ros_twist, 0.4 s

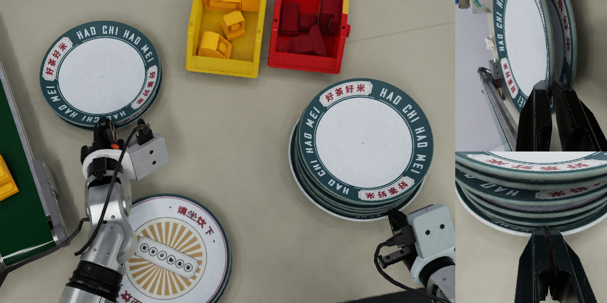R 289 -265 50, 85 24 -47, 28 -96 0, 0. L 471 137 45, 88 6 -47, -47 -7 -88, 6. Camera 79 -9 914, 36 -3 -93, -10 -100 0

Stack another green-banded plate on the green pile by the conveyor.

right_twist: {linear: {x: 0.000, y: -0.001, z: 0.000}, angular: {x: 0.00, y: 0.00, z: 0.00}}
right_gripper: {position: 0.000}
left_twist: {linear: {x: 0.001, y: -0.002, z: 0.003}, angular: {x: 0.00, y: -0.01, z: -0.01}}
left_gripper: {position: 0.021}
